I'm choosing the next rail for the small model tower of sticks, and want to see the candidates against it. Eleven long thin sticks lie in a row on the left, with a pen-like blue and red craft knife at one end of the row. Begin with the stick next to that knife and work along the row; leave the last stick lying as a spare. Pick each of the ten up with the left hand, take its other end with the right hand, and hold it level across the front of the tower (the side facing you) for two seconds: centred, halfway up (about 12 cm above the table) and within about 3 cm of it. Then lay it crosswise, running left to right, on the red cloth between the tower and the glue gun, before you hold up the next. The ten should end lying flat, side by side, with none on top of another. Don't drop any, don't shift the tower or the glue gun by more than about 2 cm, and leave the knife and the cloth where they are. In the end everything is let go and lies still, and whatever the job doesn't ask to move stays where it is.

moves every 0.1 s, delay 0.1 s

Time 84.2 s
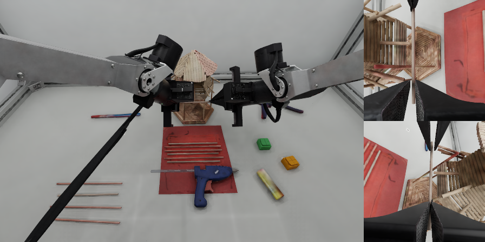C546 R523593358436560548499437577003 L498589357527574562499564423022

R499498491 L482501488499497501500
R498502485498501500498 L466501480498497501500
R498507479494501499498 L454500472498497501500
R497511478486501499498 L442504466492497502500
R498513481481501499498 L439510461486498502500
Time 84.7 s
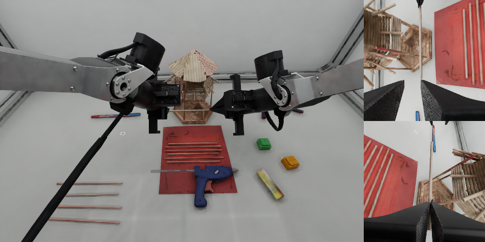C546 R522597349437566540499447585003 L482586344529577557500560420024

R497514486478501498498 L436514461482497503500
R496516488476501498498 L437515462480497503500
R495518490477501498498 L438516463479498502500
R496519492479501498498 L438516464480497502500
R496517494481501498498 L439518464480497502500
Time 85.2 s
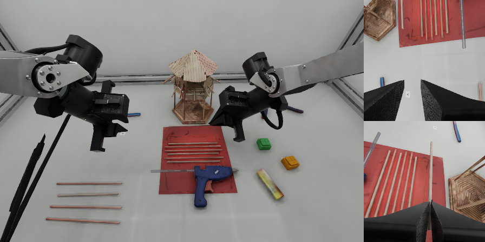C546 R521605343440579514499482598003 L454591326528591530497532405024

R497516496483501499498 L441520463479497501500
R497518498487500499498 L441523464479497501500
R498521498489500499498 L442525465480497502500
R498520498493500500498 L447529467484497502500
R498518499 L453531469488497501500
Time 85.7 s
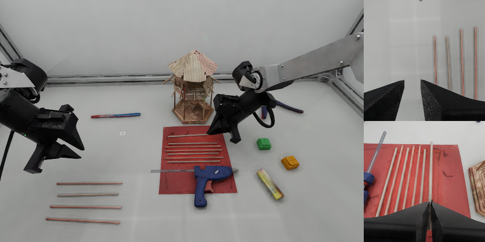C546 R520613341442581499498500600003 L430599313527596506497507400024

R499512500 L464532475493497501500
R499508501 L473532480495497501500
R499503500 L485526487497498502500
L491521491497498502500
L495512494
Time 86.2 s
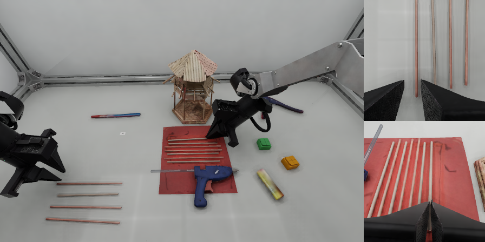C546 R520616342441581499498500600003 L420611306527596501499502400024

L495506495
L495504496
L495504496
L495504496
L495504496
L497503497
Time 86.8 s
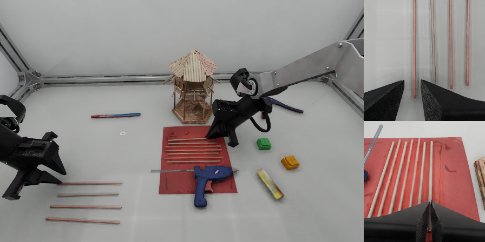C546 R520616342441581499499500600003 L419612305526596500499501400024

L498501498
hold
hold
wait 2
R500500500501500500514 L499505500
R500500500500500500512 L499510500
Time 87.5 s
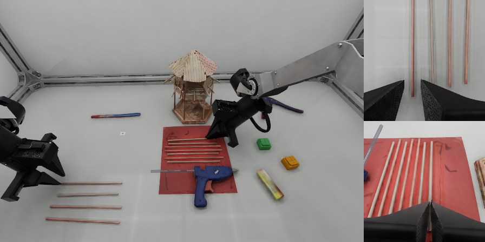C546 R520616341441581499499500600006 L418613305526597500499500400024

R502497500500500500508 L500513499
R503493502 L500513499
R504491501 L500510500
R505490502 L500507500
R503492503 L500503500
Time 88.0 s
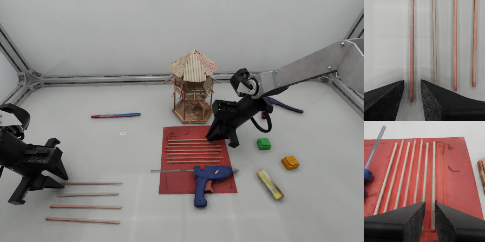C546 R520615340441581498498502600014 L418618305526597500500500400024

R502495503
R501497503
R501498502
R501498502
R501498502
R501499502
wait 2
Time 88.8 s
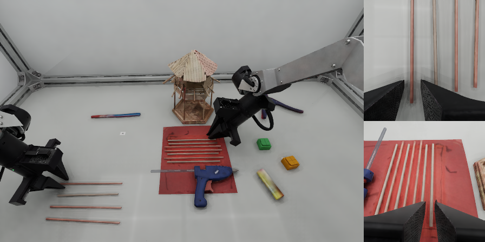C546 R521614341441581498498501600014 L418619305526597500500500400024

hold
hold
R500500500500500500516 L500500500500499500476
R500500500500500500516 L500501500500499500476
R501497500500500500509 L500500500500500500490
R502495499
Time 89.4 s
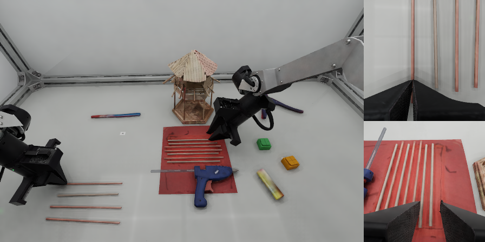C546 R521614341441581498498501600029 L418619305526597500500500400003

R504488499 L502490501
R505483499 L504479502
R507478500506501500500 L518464513
R508475501511500501500 L531454526
R509476499515500502500 L545457536506501500498
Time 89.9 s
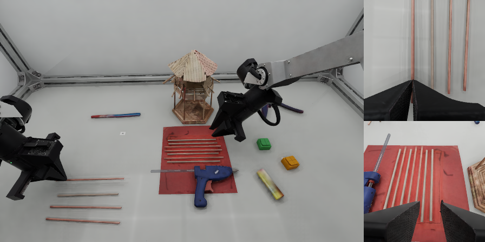C546 R524605341440580505498492600029 L427606309525597499502498400003

R509479500516501502500 L552463541510501500498
R509480499517500501500 L558471542517502500498
R509480500517500501500 L559475543523502500498
R509480501517500502500 L559480542525502500498
R510481502517500502500 L559484541525501500498
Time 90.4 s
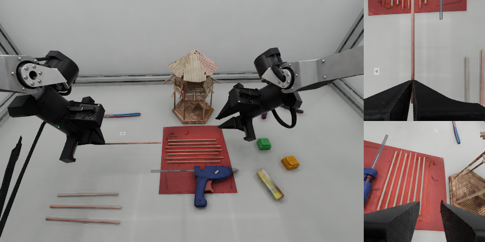C546 R527596342438574525498466594029 L452595327524594525501526403003

R510482502516500501500 L561487541525501500498
R509482503516500501500 L562490539524502500498
R507482507516500502500 L561493537521502500498
R506483509516500502500 L560493536518501499498
R500491514512499501500 L551494531511501499498
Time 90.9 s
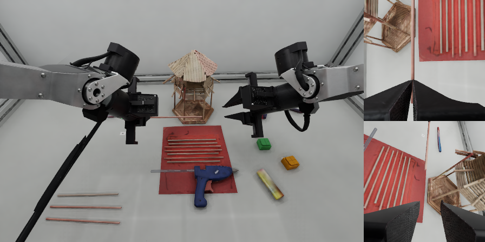C546 R531588346437563545499441581029 L481592346523578558500560420003

R493499517507499501500 L542494525506501499498
R488507516 L528493518503500499498
R487511514 L520493512
R487512510 L511495506
R489511507 L505496503
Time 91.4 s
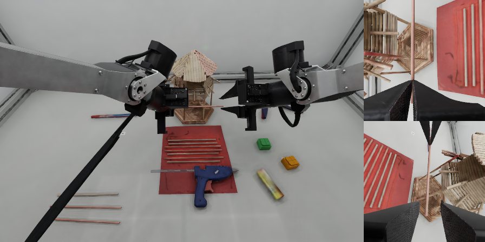C546 R528589353436559549499436577029 L493591354524574562500564423003

R492508504 L502498500
R494506503 L501498500
R497503502 L501498500
R498502501 L501498500
R499501500 L501498500
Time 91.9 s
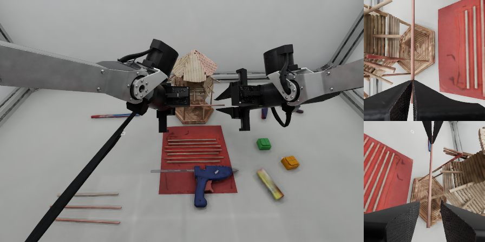C546 R526591354436559548499436577029 L493591354524574562500564423003

hold
hold
hold
hold
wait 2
R499501500500500500471
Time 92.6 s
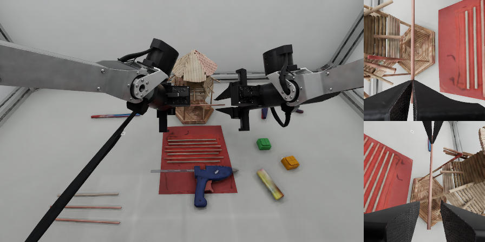C546 R526591354436559548499436577029 L494590354525574562500564423003

R498502501500500500471
R499502505500500500484 L500500504
R500501509 L500500509
R500501512 L501499512
R500501512 L501499513
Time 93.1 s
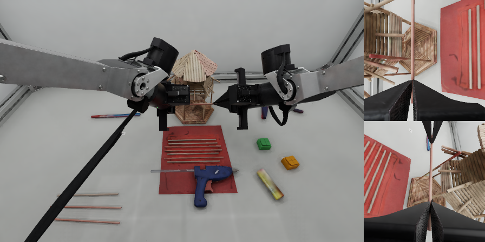C546 R525591358436559549499436577003 L493591357524575562501564423003

R500501508 L501499508
R500500503 L501499503
L501499501
hold
hold
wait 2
